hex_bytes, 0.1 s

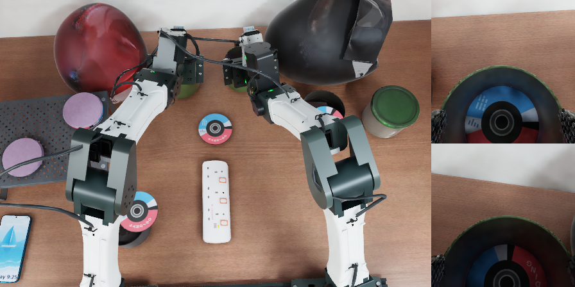R 66 812 550, -19 54 82, 97 0 23, 91. L -108 809 533, 3 72 69, 100 0 -4, 91. Camera 909, -1 93 36, 100 1 0

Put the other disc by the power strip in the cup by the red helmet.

8468057D78018088010008448037AC7EE7F8805000
